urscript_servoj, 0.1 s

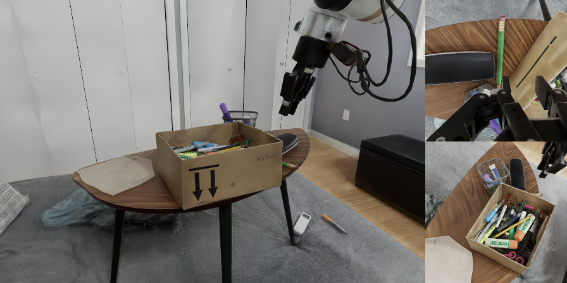R joints 0 -9 5 -132 17 135 -25, 541 83 150, 23 22 -95, -36 92 13, 35. Camera 36 595 309, 82 -48 -32, -52 -86 -4
servoj([-0.0015, -0.1530, 0.0844, -2.2952, 0.2936, 2.3494, -0.4337])
rq_move(153)

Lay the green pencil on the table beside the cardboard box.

servoj([-0.0164, -0.1636, 0.0859, -2.2298, 0.2427, 2.2457, -0.3787])
rq_move(57)
